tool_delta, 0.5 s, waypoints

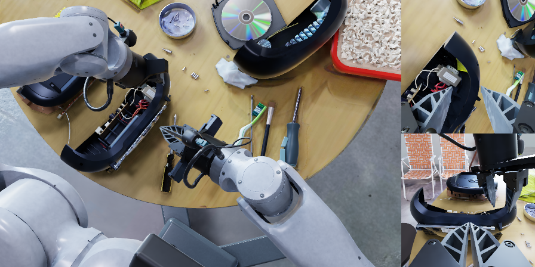R -70 920 211, -72 47 52, 59 0 81, 0. L -98 964 315, 35 94 2, 94 -35 3, 39. Camera 1080, 0 98 22, 100 0 0

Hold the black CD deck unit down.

R522490580497483502500 L573360421518527559503
